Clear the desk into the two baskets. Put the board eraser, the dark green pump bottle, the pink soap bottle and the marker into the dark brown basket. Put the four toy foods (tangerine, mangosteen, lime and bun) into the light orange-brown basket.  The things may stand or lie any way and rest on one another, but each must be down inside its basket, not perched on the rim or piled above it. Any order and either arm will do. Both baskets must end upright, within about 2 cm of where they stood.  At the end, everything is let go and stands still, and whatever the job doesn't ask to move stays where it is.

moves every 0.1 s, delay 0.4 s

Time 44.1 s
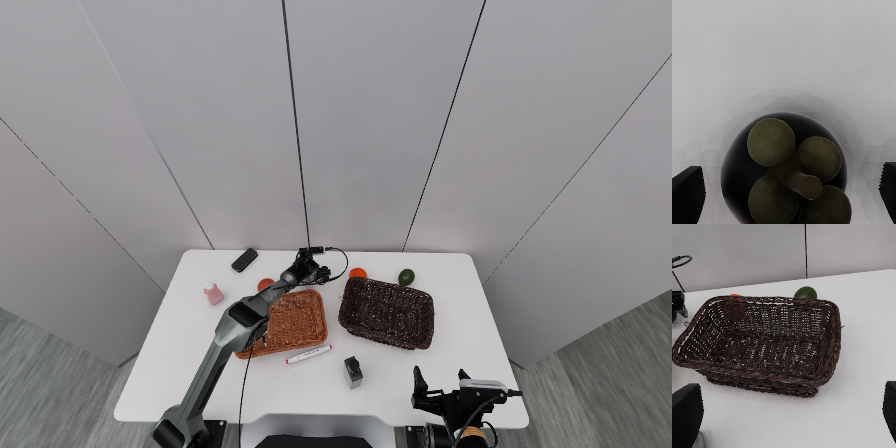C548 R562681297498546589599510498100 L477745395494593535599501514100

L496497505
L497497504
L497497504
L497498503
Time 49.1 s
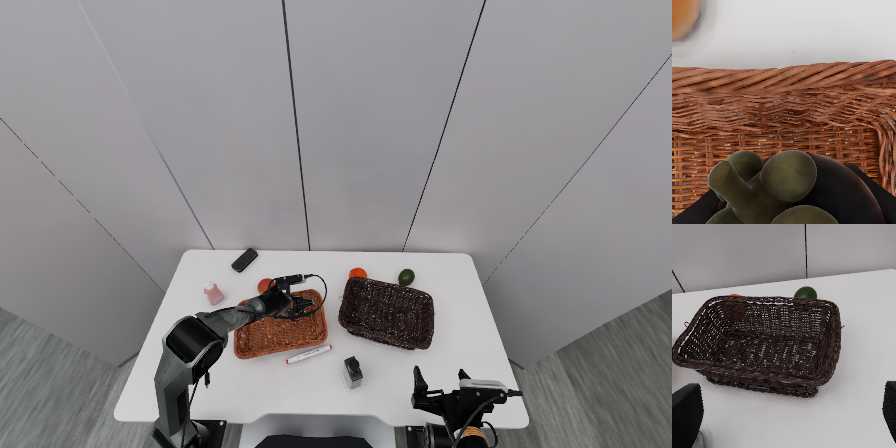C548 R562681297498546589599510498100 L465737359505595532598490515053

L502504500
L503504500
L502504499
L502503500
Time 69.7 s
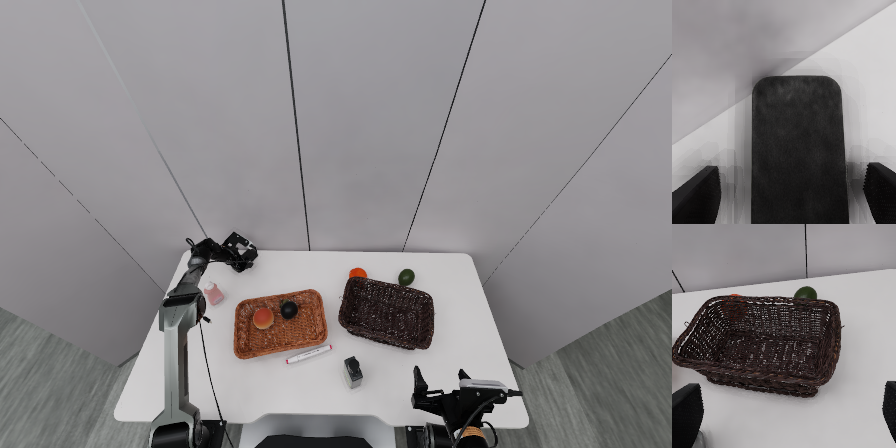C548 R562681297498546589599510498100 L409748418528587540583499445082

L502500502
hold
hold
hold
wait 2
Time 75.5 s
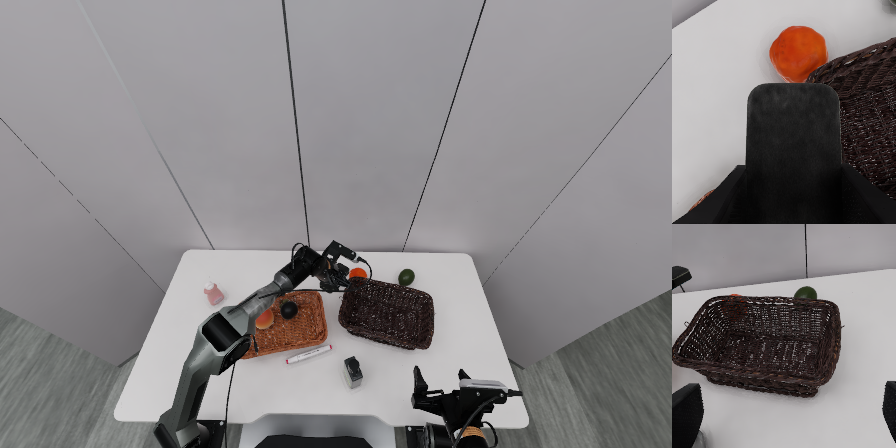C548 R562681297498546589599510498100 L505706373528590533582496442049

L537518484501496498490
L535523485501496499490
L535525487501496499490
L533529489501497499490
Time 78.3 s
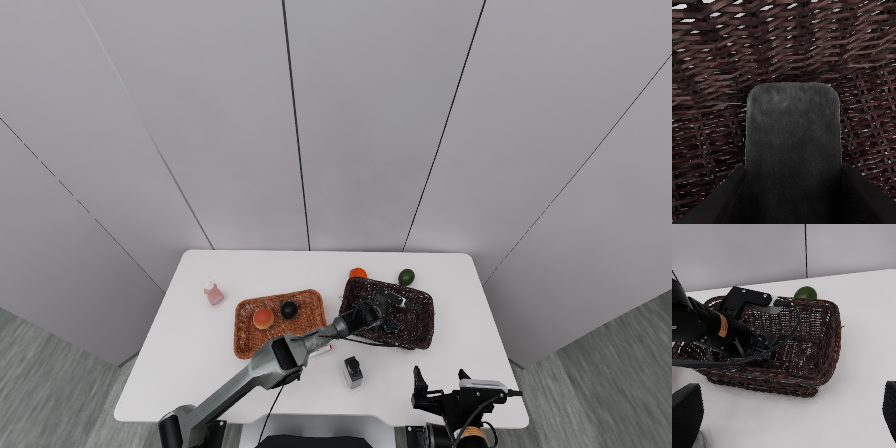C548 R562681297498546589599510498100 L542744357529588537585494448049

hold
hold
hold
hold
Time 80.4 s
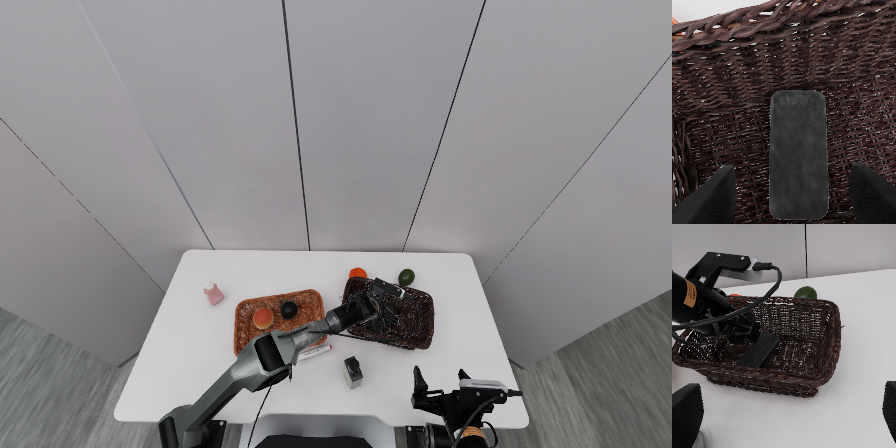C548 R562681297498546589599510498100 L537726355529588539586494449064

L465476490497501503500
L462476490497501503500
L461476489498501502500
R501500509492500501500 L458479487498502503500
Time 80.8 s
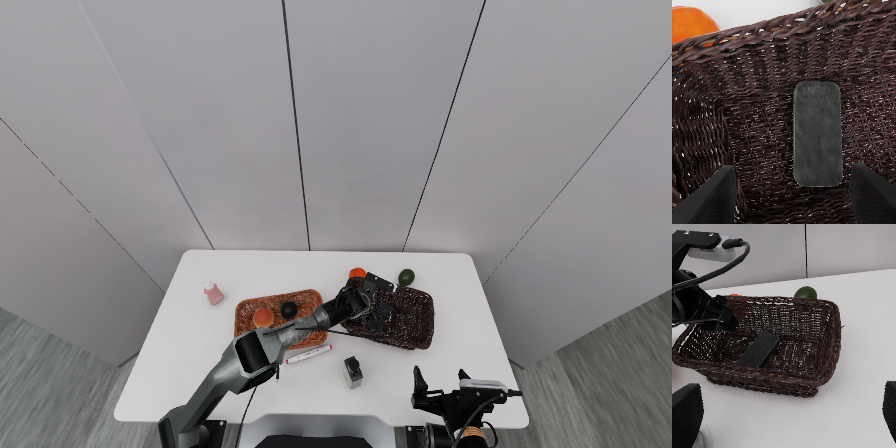C548 R562681297498546589599510498100 L529716354528588539586495449064

R503500519483501502500 L458480486498502503500
R504499529478501503500 L458481485498502502500
R505498535476502503500 L458482485498502502500
R505499539478502503500 L458484484498501502500
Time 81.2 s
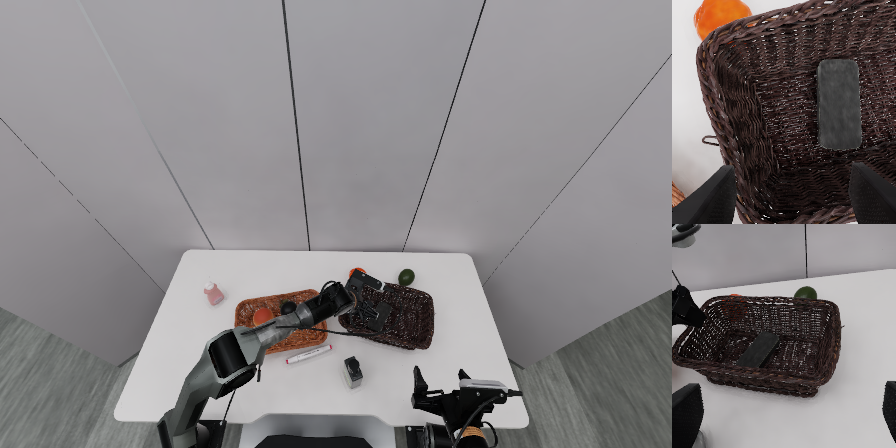C548 R562682298498547588599510497100 L518709351526589537586497448064

R505500542479502503500 L458485484
R504501543481503503500 L458487484498501501500
R507501545484506501500 L457488483
R508502546487506500500 L458489483
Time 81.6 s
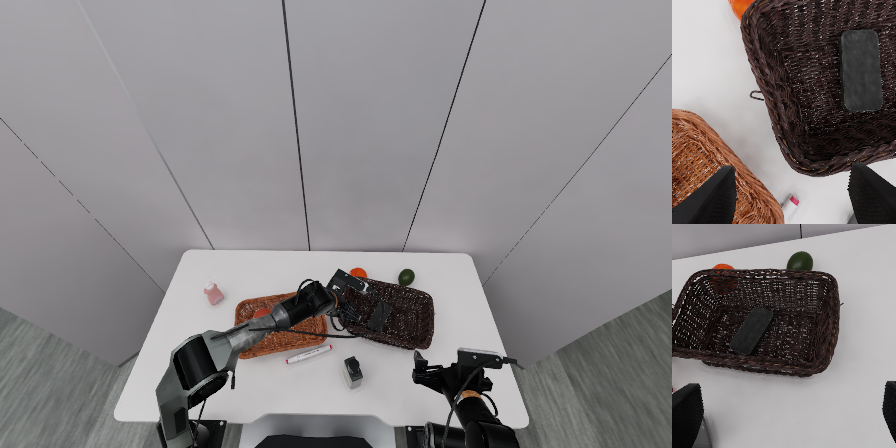C548 R564682307497567575599513493100 L505703347524590536585499447064

R507504545488506499500 L458489483
R507507545490506499500 L459490483
R506509545491506499500 L459490483500500500500
R506511544492506498500 L459491482501500499500
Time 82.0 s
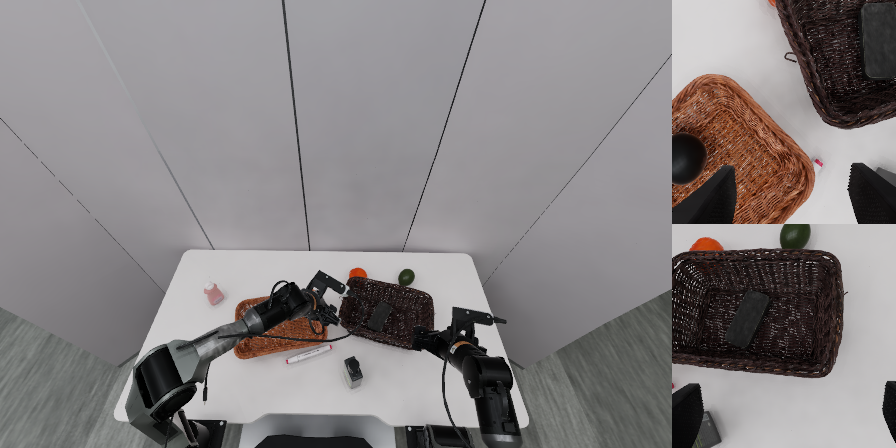C548 R565682320496582557598515486100 L491698342523591535584500446064

R505512544493506498500 L459491482501499499500
R505513544494506497500 L459492482501498498500
R505515544494506497500 L459492482502498498500
R504517543495507497500 L459493482503497497500
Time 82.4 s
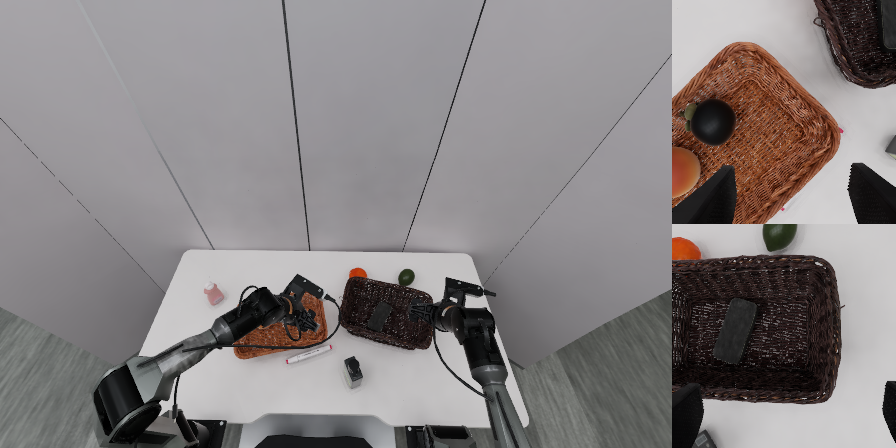C548 R567686334499589545597512478100 L478695337522591535584500446064

R504518542496507497500 L459493482503497497500
R503519541497507496500 L460494482504496497500
R503520542497507496500 L460493482505495497500
R503521541498507496500 L460494481506494496500
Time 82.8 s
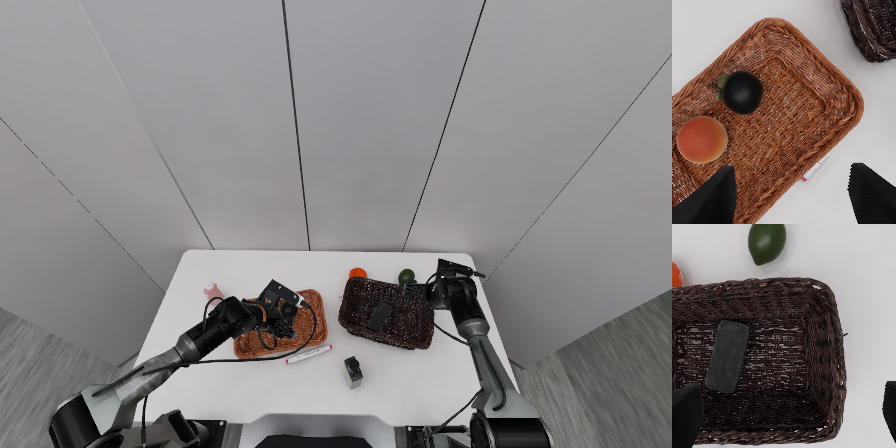C548 R568691348504593537595508470100 L464691332523590538585500448064

R503522541499506496500 L460494482507493496500
R503523539500505497500 L460494482508492496500
R502523539500504497500 L461494482509491496500
R502524539501503498500 L461494482511489496500
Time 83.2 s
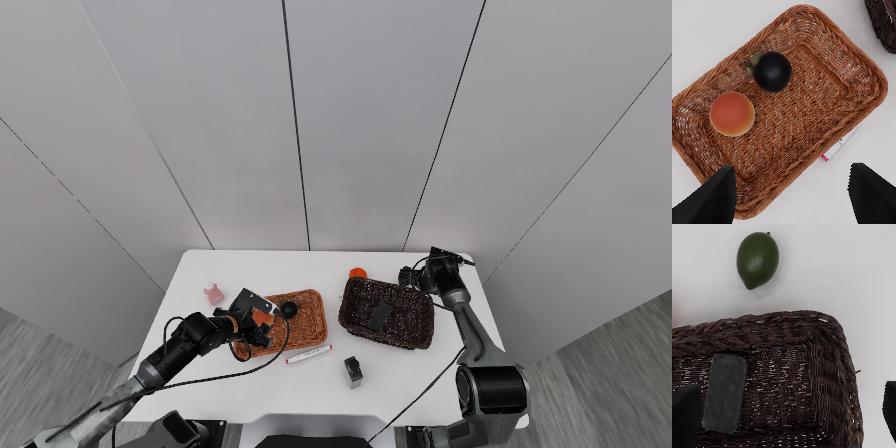C548 R569698361510595531593503463100 L450689327523586545588501453064

R501525538 L461495482511487496500
R501525536 L463495483512485496500
R501523532503500499500 L467495486511486497500
R501517524503500499500 L475496490508489498500
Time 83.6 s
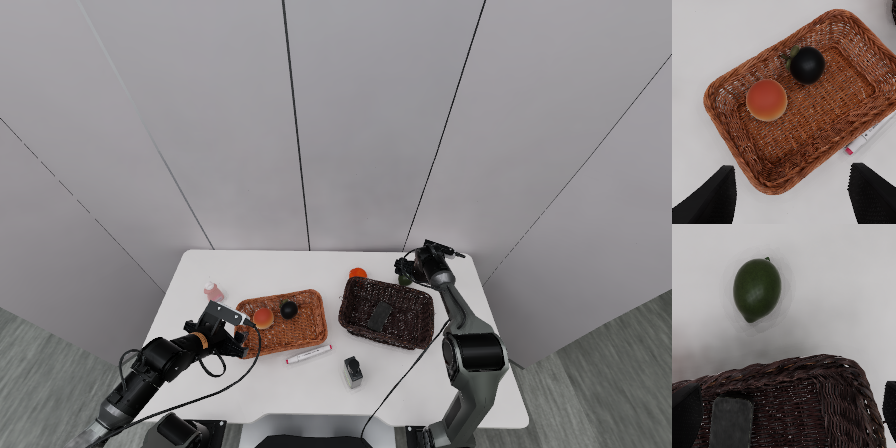C548 R570707374514595528590499457100 L436686321522580556593501462064

R502514520503500499500 L479497492507490499500
R502511517503500499500 L483498492506491499500
R502510516503500499500 L485499493505491499500
R502508513 L487499494504492499500
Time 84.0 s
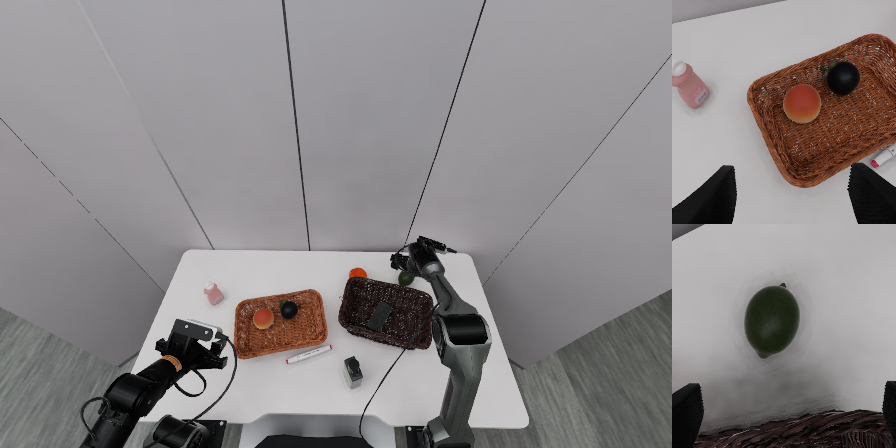C548 R569716384515595529590499456100 L424684316515571569597501478064

R502507511 L488500495503493500500
R502506509502499499500 L489501496503494500500
R502506508 L490501496502494500500
R502506508 L490501495502494500500
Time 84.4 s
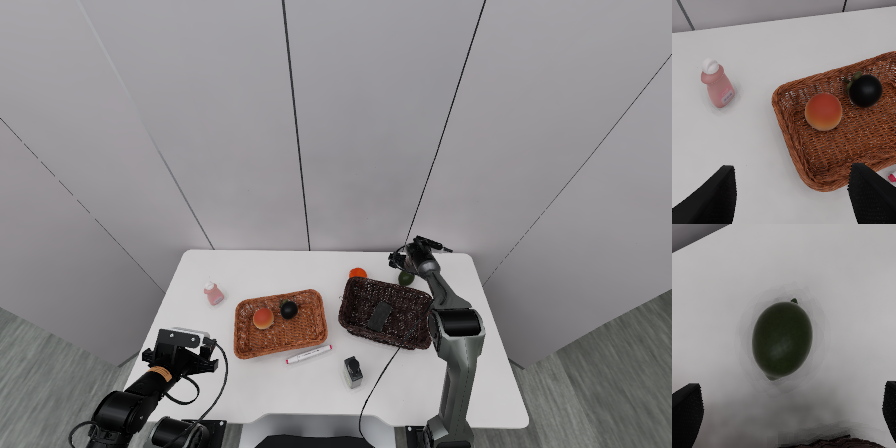C548 R569720389515594531590500456100 L419682314509566575599502487064

R502506508502499499500 L491500495502493500500
R502504507 L493501496501495500500
R502501506 L496502497500497500500
R503500504 L500503498
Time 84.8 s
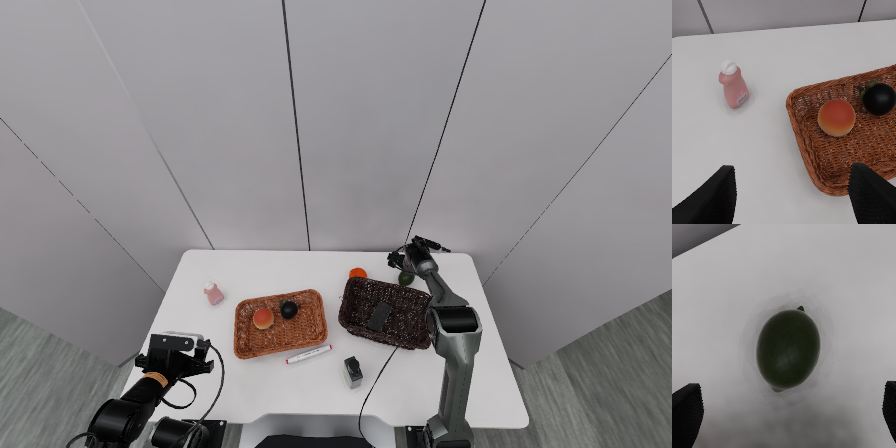C548 R569723391515594532590501457100 L416682313504563578600502493064

R503499503 L502503498
R503499503 L502503498
R502499503 L502503499
R502499502 L502502499
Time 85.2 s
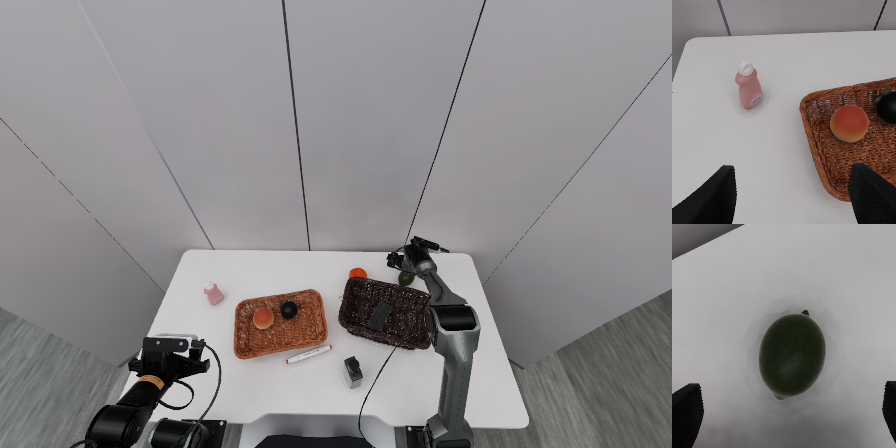C548 R569725392514594532590501457100 L413681313500561579600502499064

R501499501 L501501499
hold
hold
hold
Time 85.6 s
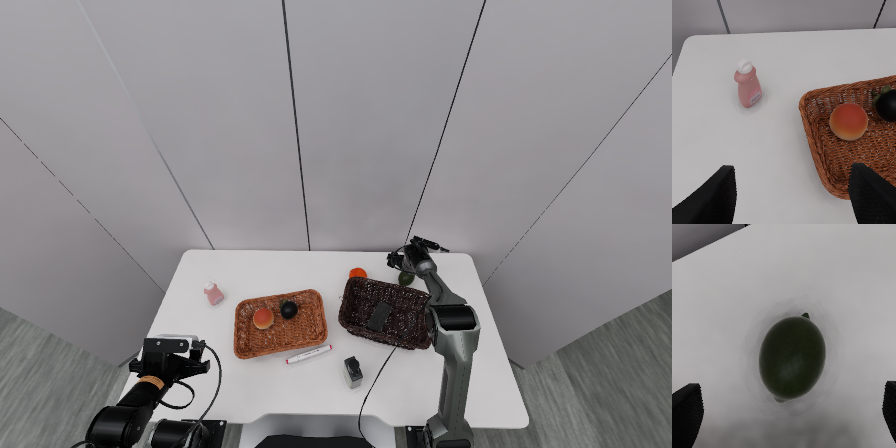C548 R569725392515593533591501458100 L413682312500562579600502499064

hold
hold
R501513502500503500495
R503527503500505500495
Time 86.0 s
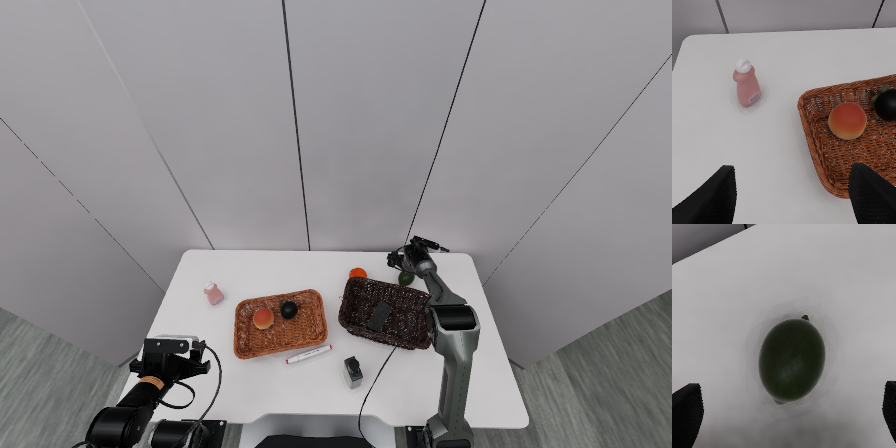C548 R569725393515593533591500458100 L413682312500562579600502498064

R504536504499504500500
R504537503499503500500
R503529502
R504523502
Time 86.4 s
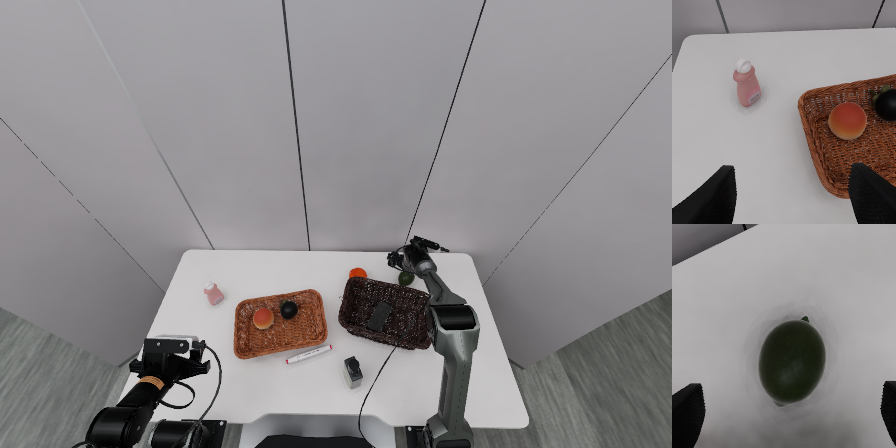C548 R569726393516593534590501456097 L413682312500562579600502498064

R504519502
R504517502
R503515501
R503512501
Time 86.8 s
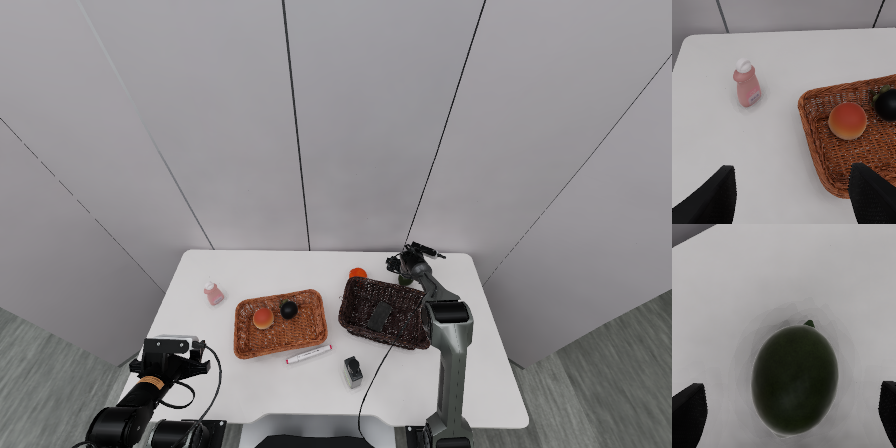C548 R570736395517593533589501454096 L413682312500562579600502498064

R503510501
R503509502
R503509502
R503509502
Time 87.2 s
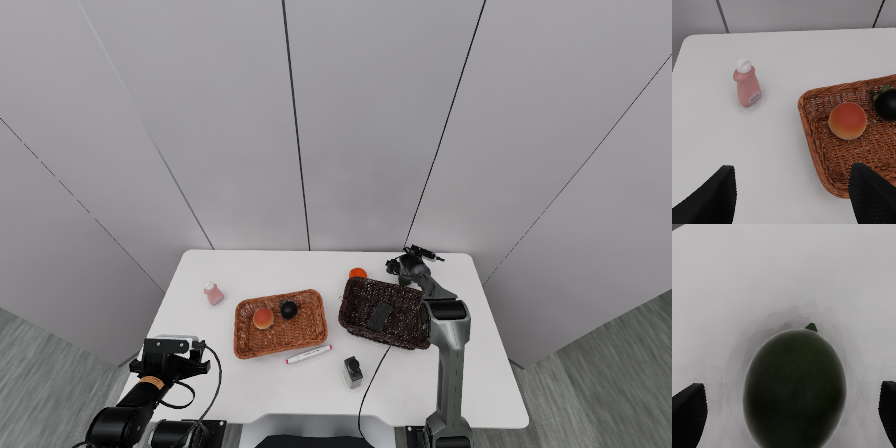C548 R571741396517593533589500453096 L413682312500562579600502498064

R502506502
R502503501
hold
hold
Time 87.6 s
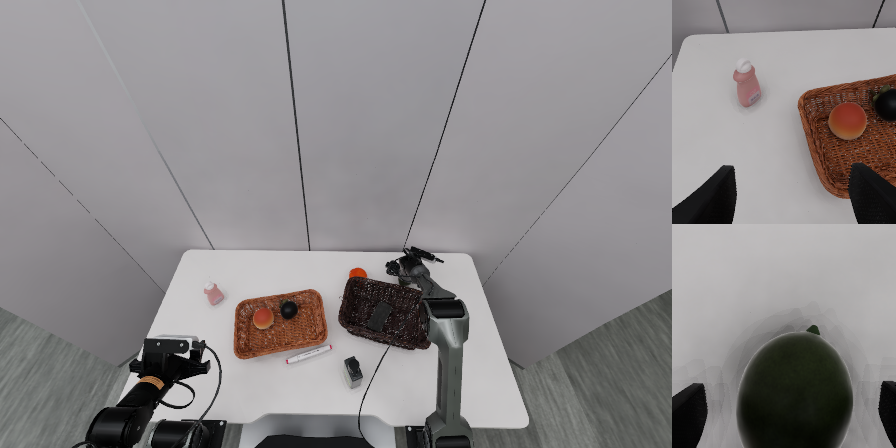C548 R571744396517593532589500453096 L413682312500562579600502498064

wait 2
R501500500500500500460
R501500500500500500460
R501500500500500500460
R500500500500500500460
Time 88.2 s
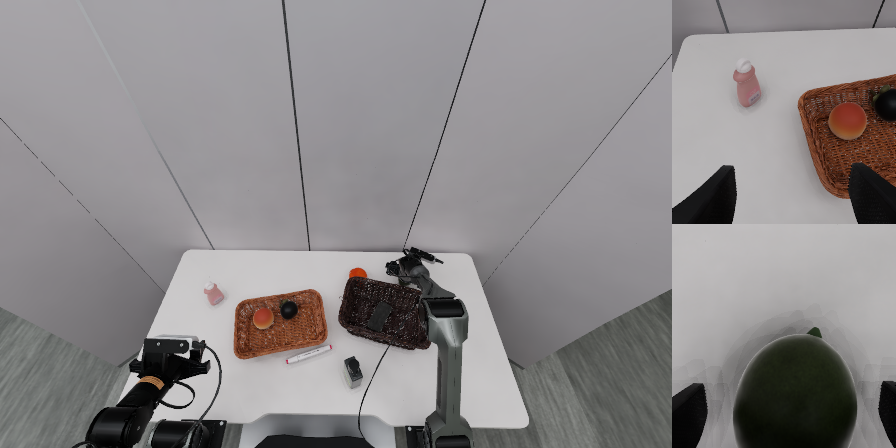C548 R571745396517593532588500453096 L413682312500562579600502498064

R500500500500500500460
R500500500500500500460
R500500500500500500460
R500500500500500500460
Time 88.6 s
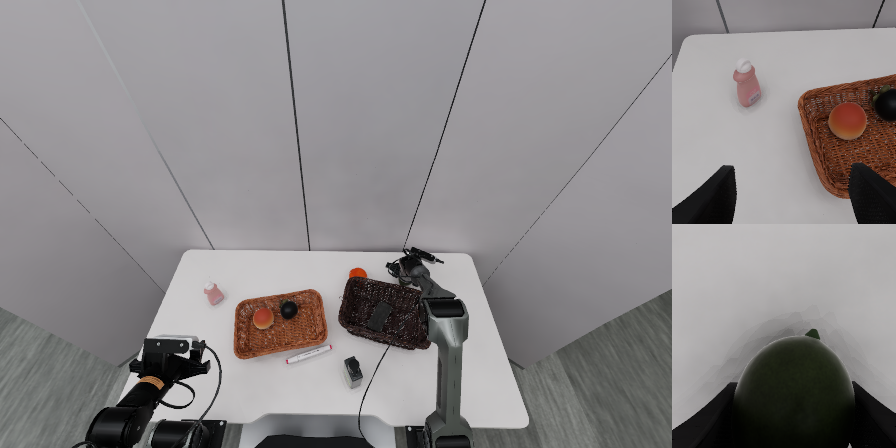C548 R571745396517593532588500453055 L413682312500562579600502498064

hold
hold
hold
hold
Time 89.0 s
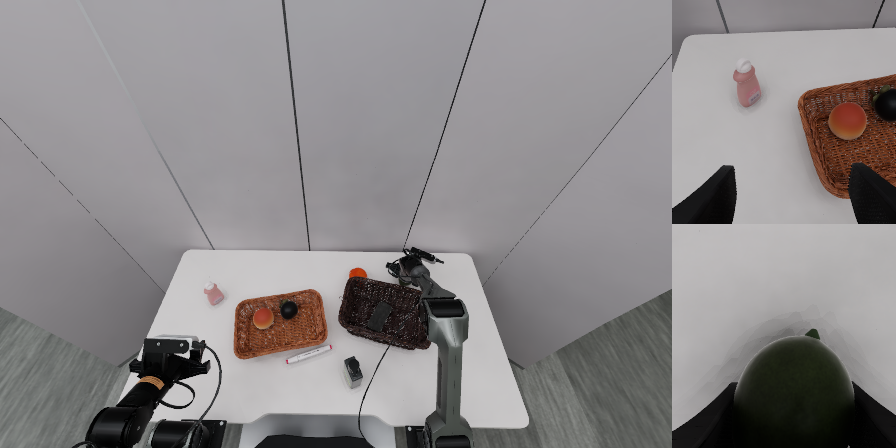C548 R572745396517593533588500453054 L413682312500562579600502498064

R498486500
R496471501
R489452500502498500490
R482436500504496501490
R468433495505494502490
R456436490505492502490
R452451484503492502490
R453464481502492502490
R457477478500493502490
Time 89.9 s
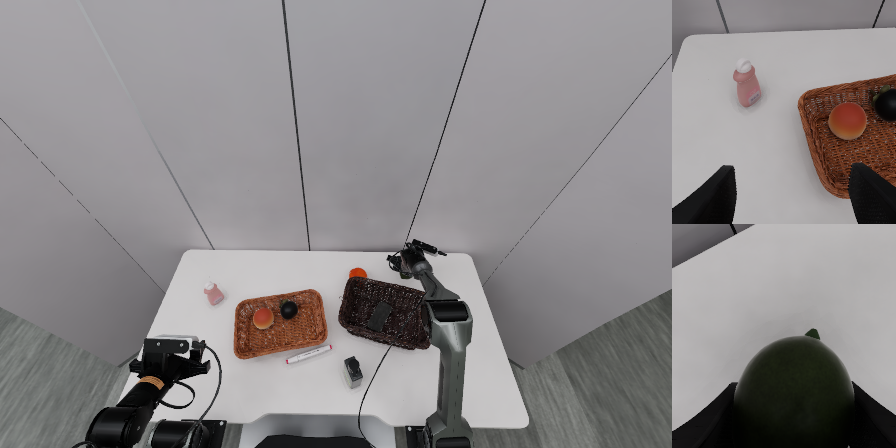C548 R570732398517592536589502454054 L413682312500562579600502498064

R459484476498495502490
R459487476497496502490
R459488475497496502490
R459489474497496502490
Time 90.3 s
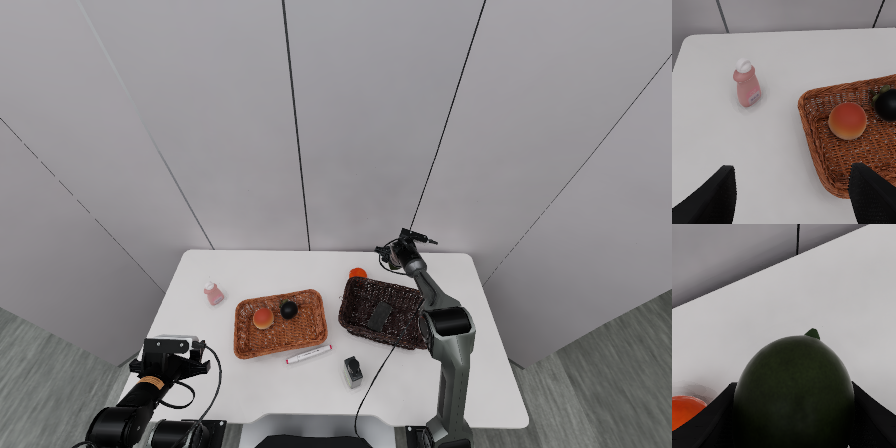C548 R556715396512589543593506463054 L413682312500562579600502498064

R459491473497496502490
R459493473496495501490
R460494473496495501490
R461496473496495501490
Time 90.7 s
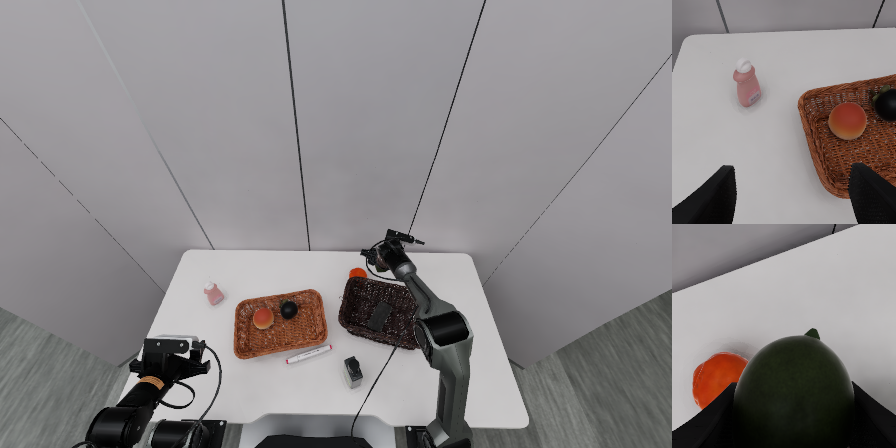C548 R543710390508590543595507469054 L413682312500562579600502498064

R461496473496495501490
R461497472496495500490
R460497472496495500490
R460498473497496500490
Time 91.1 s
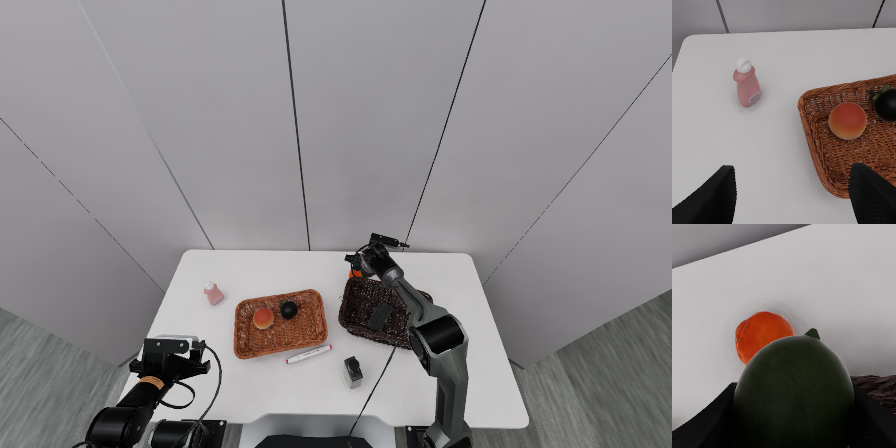C548 R529708383504591542596508475054 L413682312500562579600502498064

R460498474497496500490
R461502474497496499490
R463504474496495499490
R463506474496495498490
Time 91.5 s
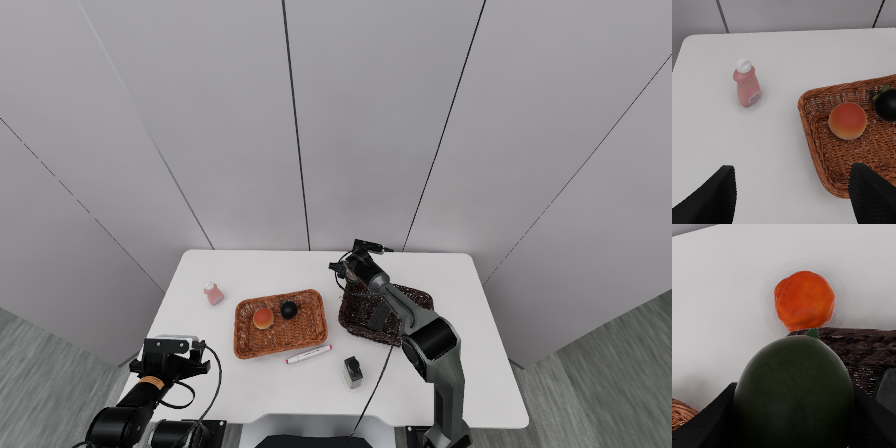C548 R516708376501592539598507480054 L413682312500562579600502498064

R464506474496495498490
R463508473496496498490
R463508473496496498490
R463510473497496498490
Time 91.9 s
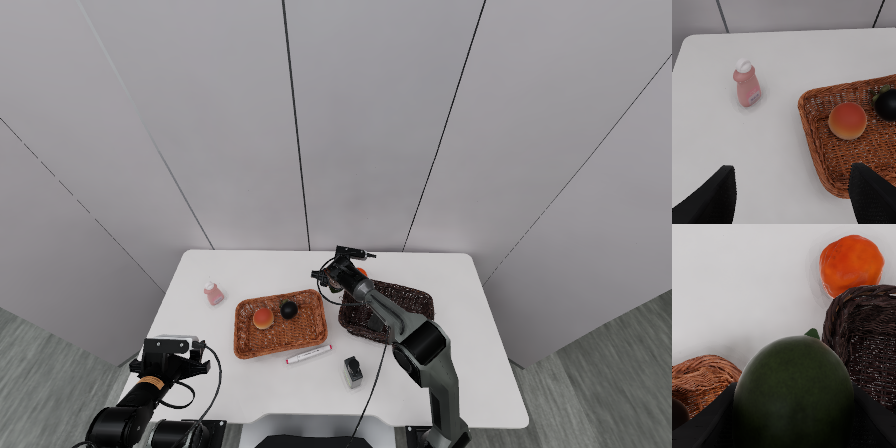C548 R503708369498593537599508486054 L413682312500562579600502498064

R464510473497496498490
R465511474497497498490
R466512474497497497490
R466514474498497497490
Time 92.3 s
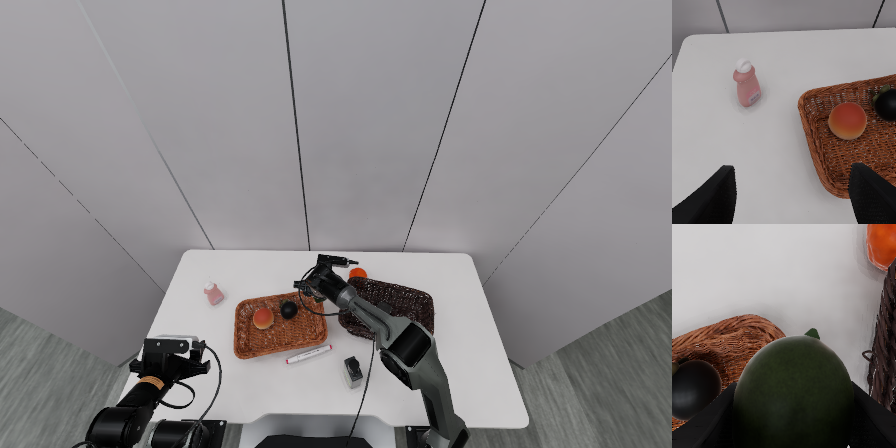C548 R490710362497594535599507491054 L413682312500562579600502498064

R467515474498497497490
R467517475498497498490
R468519476498498498490
R470522477499498498490
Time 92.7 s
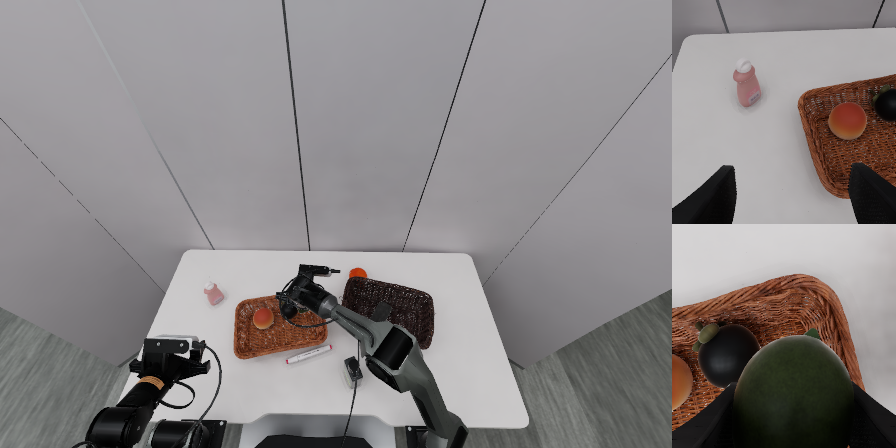C548 R477714355496594533600506496054 L413682312500562579600502498064

R471525478499498498490
R476528481499498498490
R481528486500498499490
R488522490
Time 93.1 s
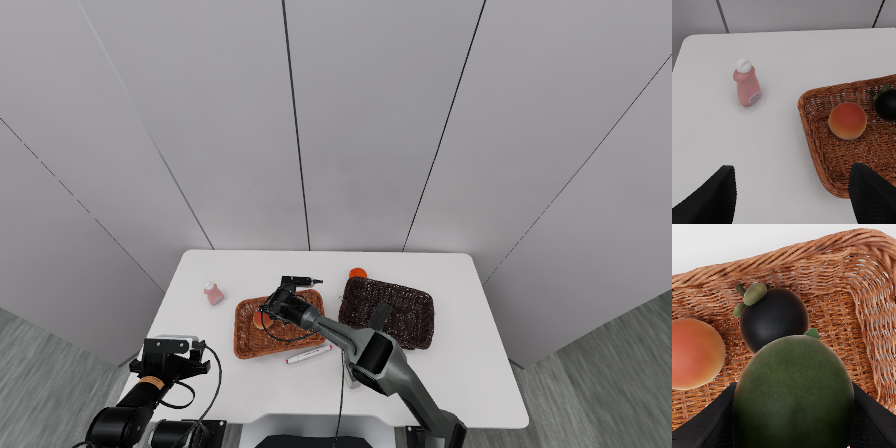C548 R465720348495595532600506499054 L413682312500562579600502498064

R492519495
R494517497
R495517497
R497515497
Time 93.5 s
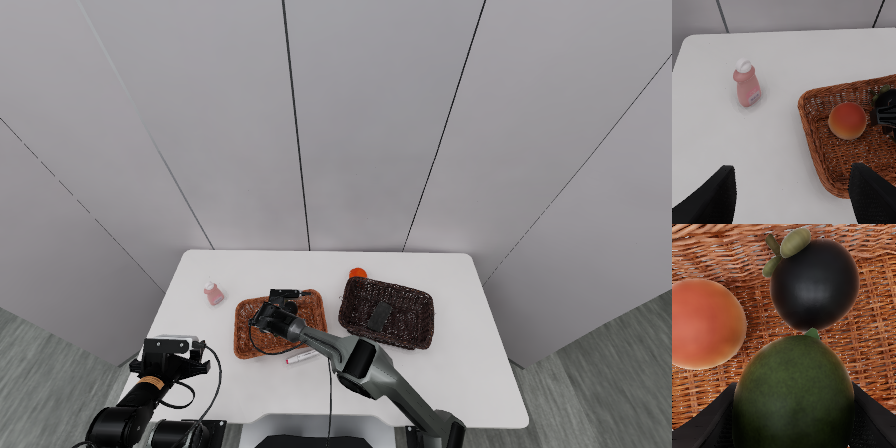C548 R458729343496595531600504501054 L413682312500562579600502498064

R498513496
R499511497
R499511497
R499511497
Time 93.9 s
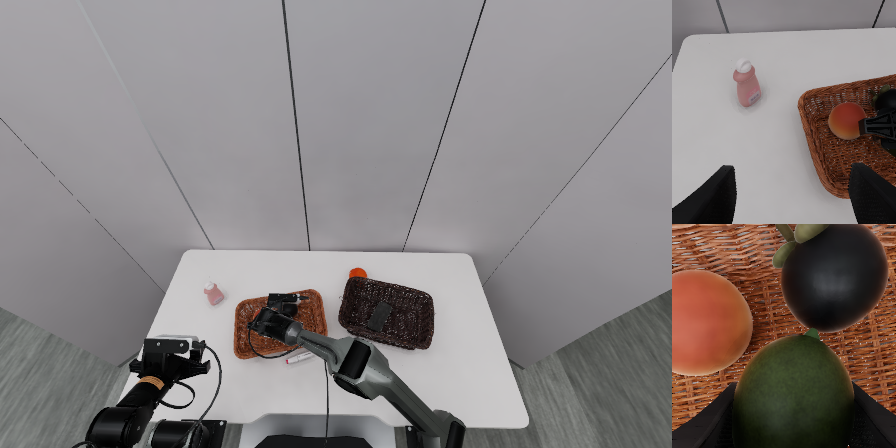C548 R456735343495595531600505501054 L413682312500562579600502498064

R500511497
R500509497
R501506497
R501504497
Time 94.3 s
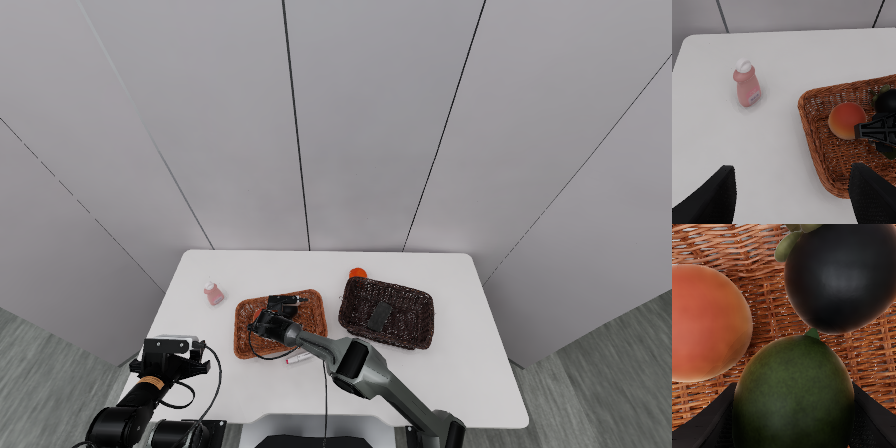C548 R455738343495595532600505501054 L413682312500562579600502498064

R501502497
R501502497
R501502496
R501502497
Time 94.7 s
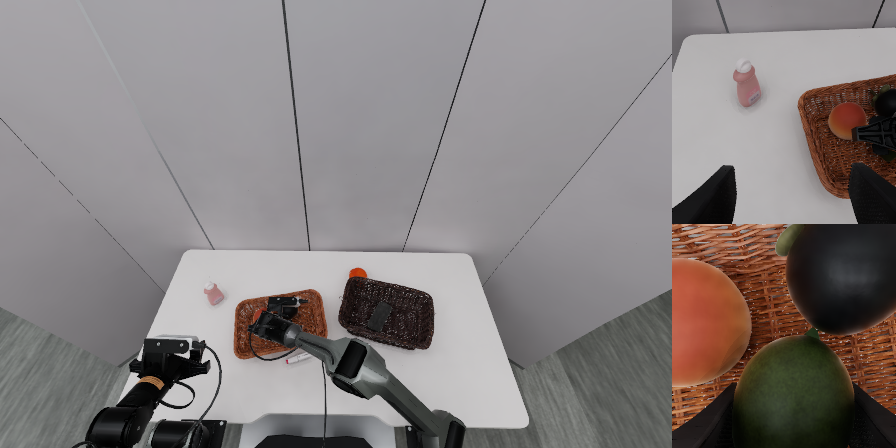C548 R455740343495595532600505501054 L413682312500562579600502498064

R501502497
R501502497
R501502497
R501501498
R501501498
hold
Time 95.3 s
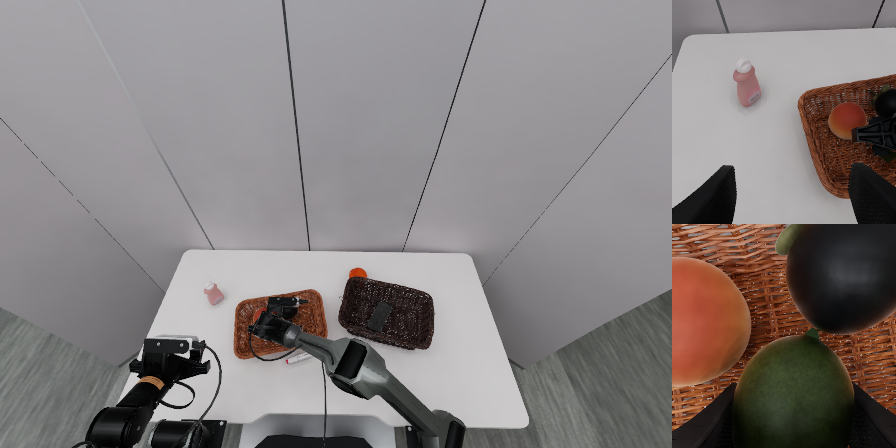C548 R455740343495595532600504502054 L413682312500562579600502498065

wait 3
R500500499499500500520
R500500500499500500520
R500500500500500500517
hold
